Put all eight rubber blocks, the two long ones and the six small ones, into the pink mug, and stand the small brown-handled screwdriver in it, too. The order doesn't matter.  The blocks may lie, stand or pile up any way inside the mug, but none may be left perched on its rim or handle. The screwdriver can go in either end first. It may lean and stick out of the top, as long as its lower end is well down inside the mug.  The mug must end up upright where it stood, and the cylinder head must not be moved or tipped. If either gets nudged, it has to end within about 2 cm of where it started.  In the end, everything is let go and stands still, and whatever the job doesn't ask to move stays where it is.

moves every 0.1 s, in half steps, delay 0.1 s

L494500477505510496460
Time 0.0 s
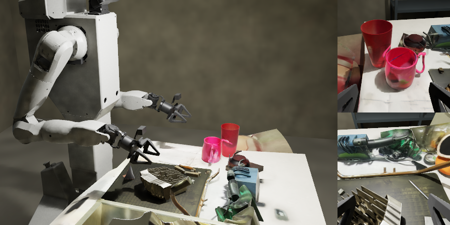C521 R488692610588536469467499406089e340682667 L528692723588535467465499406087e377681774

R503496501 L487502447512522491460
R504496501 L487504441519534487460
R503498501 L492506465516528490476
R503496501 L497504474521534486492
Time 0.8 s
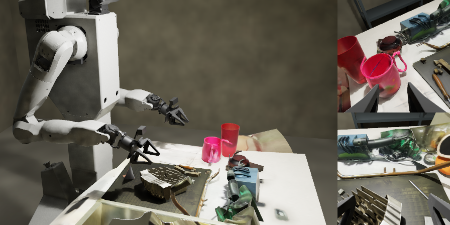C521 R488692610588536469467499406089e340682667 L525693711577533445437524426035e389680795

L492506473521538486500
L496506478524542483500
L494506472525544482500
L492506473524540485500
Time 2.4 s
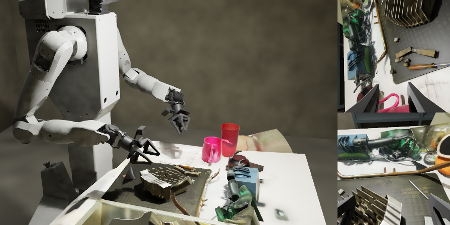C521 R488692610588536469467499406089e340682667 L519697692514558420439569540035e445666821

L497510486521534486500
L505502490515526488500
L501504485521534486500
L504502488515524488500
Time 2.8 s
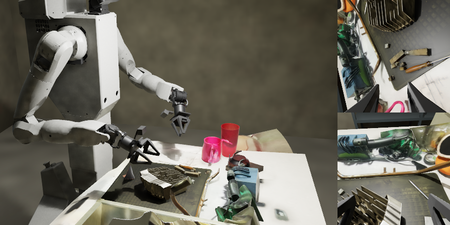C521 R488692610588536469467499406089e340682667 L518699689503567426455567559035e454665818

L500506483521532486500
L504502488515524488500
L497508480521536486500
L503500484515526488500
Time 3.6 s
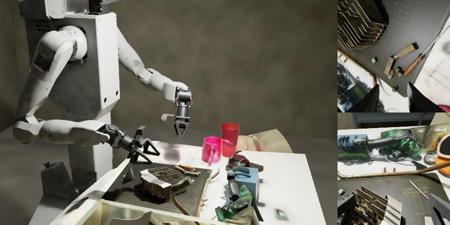C521 R488692610588536469467499406089e340682667 L516702684490583446494554584035e469664808

L500512477527546482500
L501512468535562473500
L500524458547582464500e598474401
L500520442548588461500e608462387
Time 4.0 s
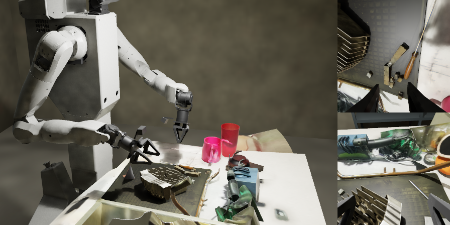C521 R488692610588536469467499406089e340682667 L514707680487594468529535589035e479663798

L504534445548584463500e600458387
L508550446548582461500e613434385
L511552454536560470500e598434407
L513548466526542478500e579440431
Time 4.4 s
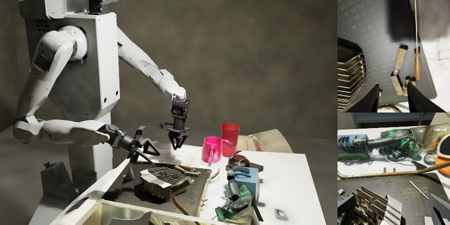C521 R488692610588536469467499406089e340682667 L511712673493599490563513577035e490659785

L520534480517528483500e558454454
L522516490509514490500e535470473
L518498496502504495500
L511494500
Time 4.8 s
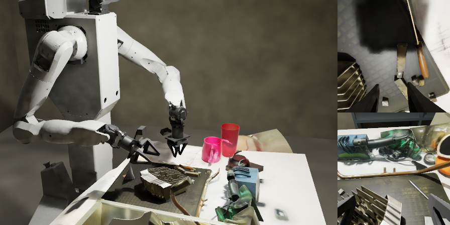C521 R488692610588536469467499406089e340682667 L512718669500600500574501567035e499653777

L502502506
L500504506
L500504506
L502502506
L503500503
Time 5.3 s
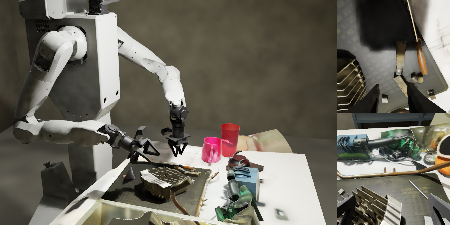C521 R488692610588536469467499406089e340682667 L513717669500600499574501567035e499653776

hold
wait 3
L508518505
L518534508
L517544511e513484500
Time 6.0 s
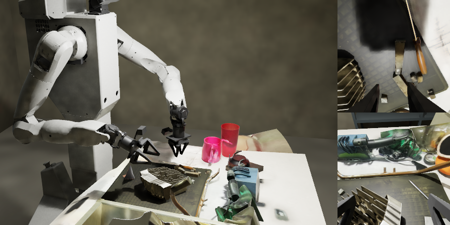C521 R488692610588536469467499406089e340682667 L515718669501600498575501566035e499652777

L508546510e518478496
L506532504
L517516494
L509516495e521476488
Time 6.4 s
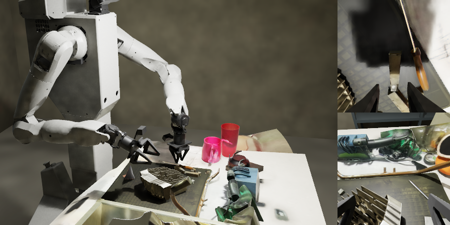C521 R488692610588536469467499406089e340682667 L515727671500600500575500566035e501650777

L501520496e528468488
L504510494
L515500488
L505504492e516480490
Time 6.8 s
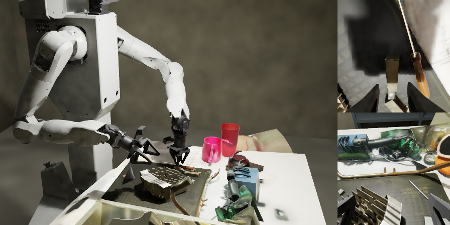C521 R488692610588536469467499406089e340682667 L515731672500600501575500566035e504647776

L499510496e517480489
L502502495
L509496488
L504500492
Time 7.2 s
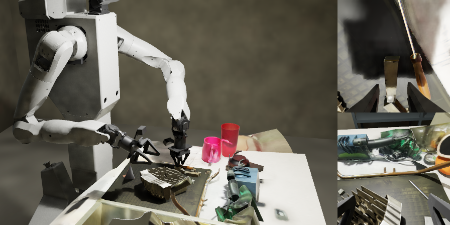C521 R488692610588536469467499406089e340682667 L516733672500600500575500566035e506645775

L498504494
L499502496e506494494
L499502496e506492494
L501498496
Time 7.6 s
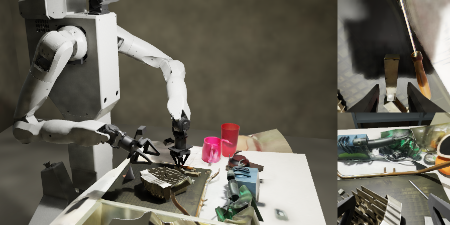C521 R488692610588536469467499406089e340682667 L516733672500600500575500566035e506644774

L502496493
L500498494
hold
hold
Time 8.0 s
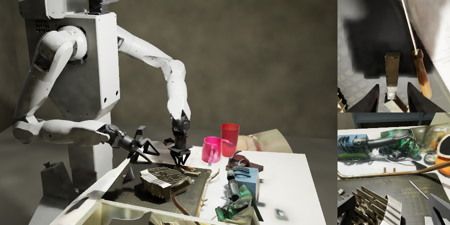C521 R488692610588536469467499406089e340682667 L516733671500600499575500566034e507644774

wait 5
L500508500
L499516498
L499522498
L497524499500498500500
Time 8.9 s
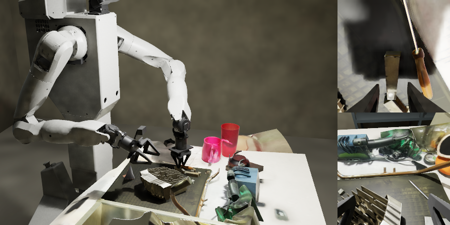C521 R488692610588536469467499406089e340682667 L516733671500600499575500567034e507644773

L496522499
L494522502
L494518502
L496514501
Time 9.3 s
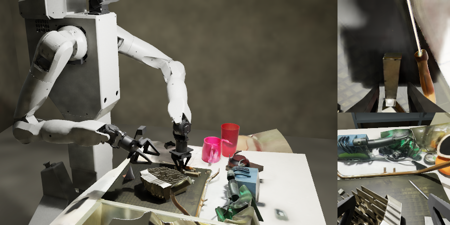C521 R488692610588536469467499406089e340682667 L517737670500600499574500567034e506645772

L496510501
L496508501
L496508501502500499466
L496506501502500499466
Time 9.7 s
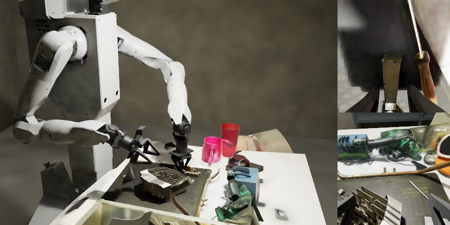C521 R488692610588536469467499406089e340682667 L517738670500600499574500568028e506645772

L496506499500502500480
L494506502500502500485
L497506503500500500485
L497506503502500499485
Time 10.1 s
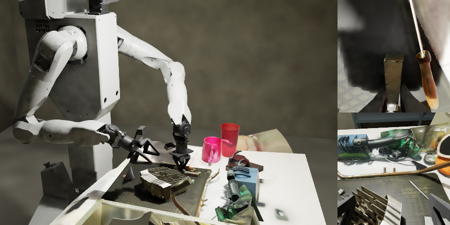C521 R488692610588536469467499406089e340682667 L517738670501600499574500567017e506646771

L497504503
L496504501
L496504501
L496504501
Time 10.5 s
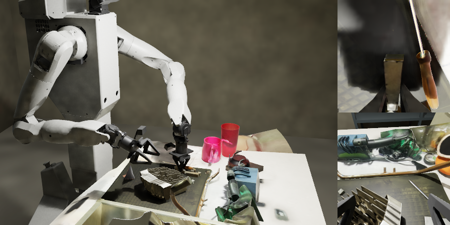C521 R488692610588536469467499406089e340682667 L517738670501600499574500567017e506646771

L499502503
L497502503
L499502503
L496502501
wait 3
L505496507
L510488511
L513454512
L517422513500496500490
L544392527497466499490
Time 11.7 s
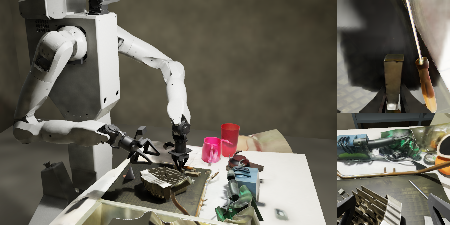C521 R488692610588536469467499406089e340682667 L515736672499600501574500568016e506644774

L581370535496436495490
L603380554498414494490
L606402570500406494490
L600422577499404496490
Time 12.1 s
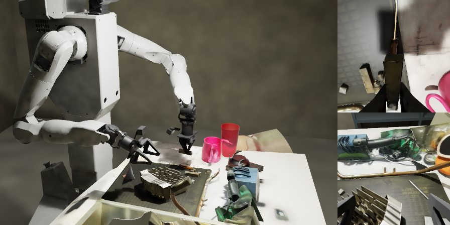C521 R488692610588536469467499406089e340682667 L527716680499600499536501593016e508637784

L596432578499404498490e486484560
L596442578499406498490e483490553
L596452578499406498490
L587468575500432500490
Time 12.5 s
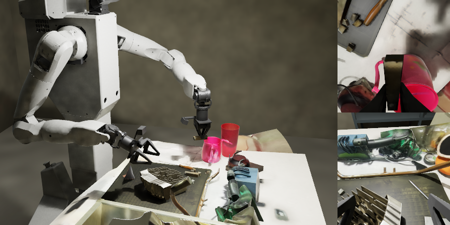C521 R488692610588536469467499406089e340682667 L545704694501600499469501595016e506634795

L580476567500456500490
L564486547499480498490
L553494534499492496490
L533502516
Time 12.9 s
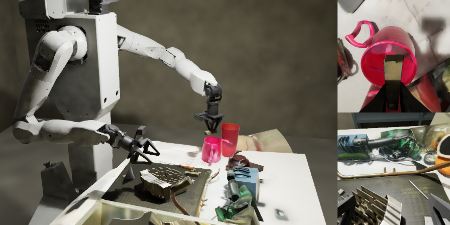C521 R488692610588536469467499406089e340682667 L558703708500600501444499583016e504632800

L522508503
L511508494
L507506491
L507500489
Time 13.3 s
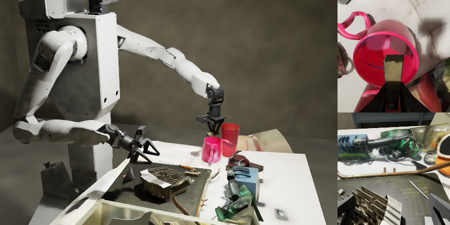C521 R488692610588536469467499406089e340682667 L560707709500600501443499582016e504633800

L509496490
L509494490
L512492491
L512488491
